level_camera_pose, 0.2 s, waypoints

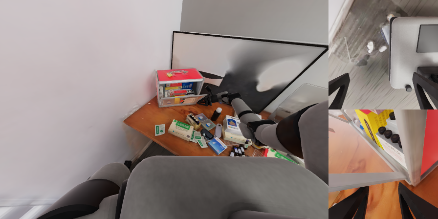R 286 493 564, -81 52 27, 47 29 83, 41. L -229 756 76, 0 100 9, 100 0 -1, 89. Base. Camera 569, 0 72 70, 100 -1 0
R572623391419552527547529583041 L443689269500600509600500499089 B500500500

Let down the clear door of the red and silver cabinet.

R572624390420554526546529584042
